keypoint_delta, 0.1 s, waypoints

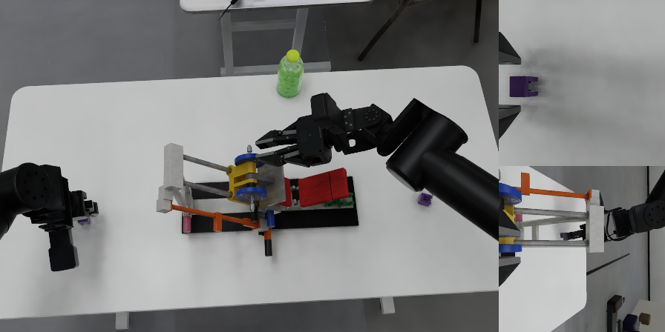R 29 862 372, -91 41 -3, -4 -1 100, 21. L -377 1069 309, -3 99 17, -98 1 -19, 42. Camera 1107, 0 93 37, 100 0 0

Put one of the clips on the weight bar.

R499499501502501494501502503 L498512503542500508458501492
